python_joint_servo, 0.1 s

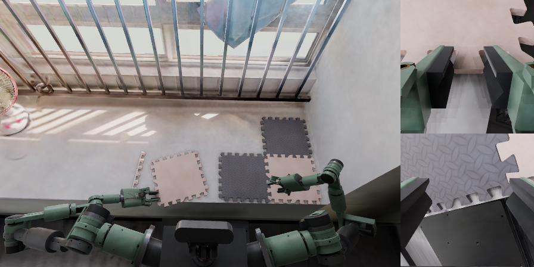R joints 108 -52 -69 -123 82 116 73, 314 -360 131, 16 43 -89, -40 -80 -46, 60. L joints 96 34 -41 -122 -45 9 14, 275 282 18, 25 -77 -59, -95 -30 0, 25. Camera -107 -1 1380, 51 3 -86, 4 -100 -1
right.servo_j([1.891, -0.906, -1.213, -2.147, 1.438, 2.019, 1.274])
right.gripper.move(0.060)
left.servo_j([1.680, 0.592, -0.710, -2.136, -0.789, 0.161, 0.253])
left.gripper.move(0.025)

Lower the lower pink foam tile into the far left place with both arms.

left.servo_j([1.684, 0.588, -0.718, -2.145, -0.788, 0.168, 0.248])
left.gripper.move(0.000)
